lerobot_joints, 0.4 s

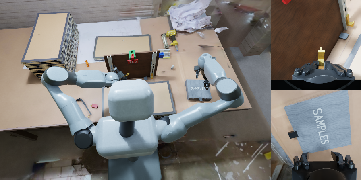R joints 94 33 -155 84 20 -21 -72, 373 -658 122, -14 -37 -92, 94 -34 -1, 65. L joints 118 67 -75 -112 -107 21 -26, 533 -12 128, 59 -34 -73, -76 -52 -38, 16. Camera -193 -37 1215, 47 -3 -88, -9 -100 -1
{"right_j1.pos": 94.5, "right_j2.pos": 32.8, "right_j3.pos": -155.4, "right_j4.pos": 83.8, "right_j5.pos": 19.8, "right_j6.pos": -21.4, "right_j7.pos": -71.7, "right_grip.pos": 72, "left_j1.pos": 118.1, "left_j2.pos": 66.8, "left_j3.pos": -74.9, "left_j4.pos": -112.1, "left_j5.pos": -107.4, "left_j6.pos": 21.3, "left_j7.pos": -26.4, "left_grip.pos": 18}

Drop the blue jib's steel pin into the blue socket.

{"right_j1.pos": 93.3, "right_j2.pos": 31.3, "right_j3.pos": -156.0, "right_j4.pos": 82.0, "right_j5.pos": 17.6, "right_j6.pos": -21.3, "right_j7.pos": -70.8, "right_grip.pos": 73, "left_j1.pos": 117.9, "left_j2.pos": 66.2, "left_j3.pos": -74.3, "left_j4.pos": -112.6, "left_j5.pos": -113.8, "left_j6.pos": 19.6, "left_j7.pos": -29.3, "left_grip.pos": 0}
